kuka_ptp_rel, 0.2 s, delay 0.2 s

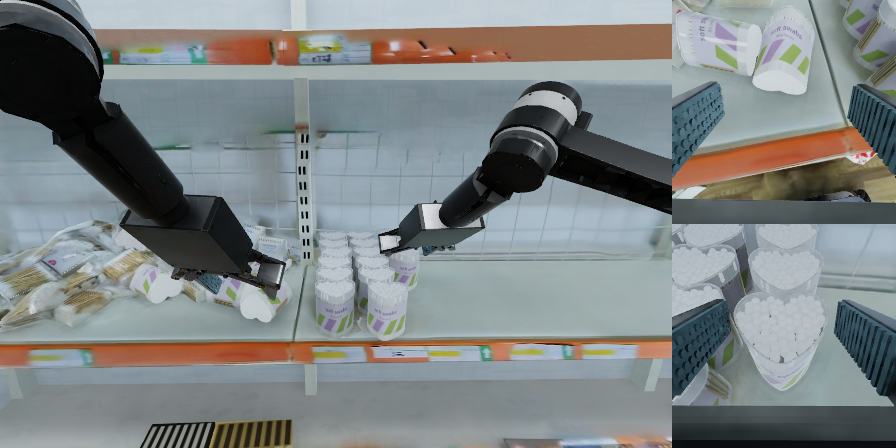R joints 31 65 -79 74 72 51, 686 -144 76, 81 9 -58, 11 -99 0, 70. L joints -49 61 -88 79 -89 129, 519 132 82, 63 -12 -76, -19 -98 0, 81. Torso joints 54. Base. Camera 93 0 318, 95 -1 -30, -1 -100 0

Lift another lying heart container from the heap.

R: PTP_REL {A1 1.25, A2 0.00, A3 0.34, A4 1.12, A5 0.66, A6 -0.43}
R: GRIP(72.8)
L: GRIP(82.3)
